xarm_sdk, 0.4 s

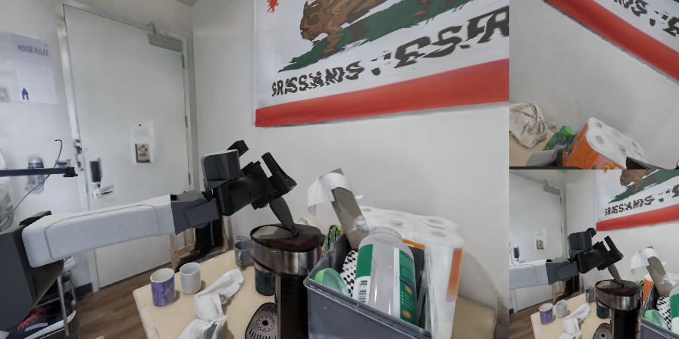R 656 -104 438, 95 27 13, 17 -83 54, 73. Camera 276 -463 562, 62 77 -13, 78 -63 -1
arm.set_servo_cartesian([655.6, -104.4, 438.1, 76.4, -56.5, 117.5])
arm.set_gripper_position(837)

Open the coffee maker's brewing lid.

arm.set_servo_cartesian([658.2, -115.0, 454.4, 69.2, -58.2, 124.1])
